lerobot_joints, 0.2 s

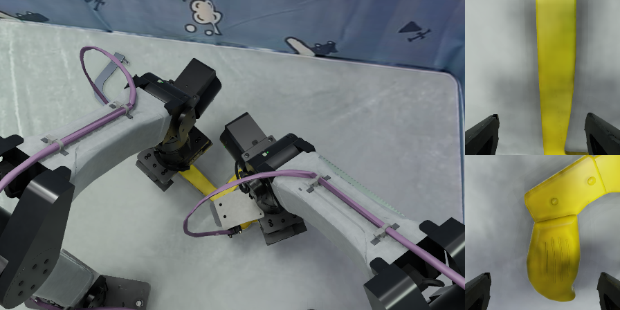R joints 43 97 54 -50 0 -76, 189 -50 44, -3 -3 -100, 87 49 -5, 76. L joints -24 97 56 -52 0 -80, 239 123 46, -6 2 -100, 83 -56 -6, 61. Camera 53 -5 800, 28 4 -96, 15 -99 0
{"right_j1.pos": 43.4, "right_j2.pos": 97.2, "right_j3.pos": 54.2, "right_j4.pos": -49.8, "right_j5.pos": 0.2, "right_j6.pos": -75.6, "right_grip.pos": 85, "left_j1.pos": -23.9, "left_j2.pos": 97.4, "left_j3.pos": 55.5, "left_j4.pos": -51.7, "left_j5.pos": 0.3, "left_j6.pos": -79.9, "left_grip.pos": 69}

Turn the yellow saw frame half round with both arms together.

{"right_j1.pos": 43.4, "right_j2.pos": 98.7, "right_j3.pos": 51.9, "right_j4.pos": -43.5, "right_j5.pos": 0.1, "right_j6.pos": -75.5, "right_grip.pos": 84, "left_j1.pos": -24.1, "left_j2.pos": 99.0, "left_j3.pos": 53.0, "left_j4.pos": -44.5, "left_j5.pos": 0.4, "left_j6.pos": -80.7, "left_grip.pos": 68}
